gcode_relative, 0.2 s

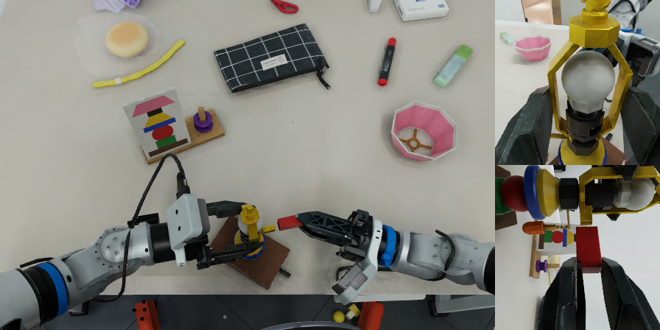R 236 -72 130, 44 90 -1, 0 1 100, 18. L 229 4 164, 7 -99 -13, -100 -7 1, 46. Camera 76 32 671, 43 -7 -90, -15 -99 0

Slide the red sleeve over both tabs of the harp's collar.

T1 G91 G1 X-0.1 Y0.3 Z0.2 A0.0 B0.0 C0.0 S0.0
T2 G91 G1 X0.0 Y-0.1 Z-0.4 A0.0 B0.0 C0.0 S0.0
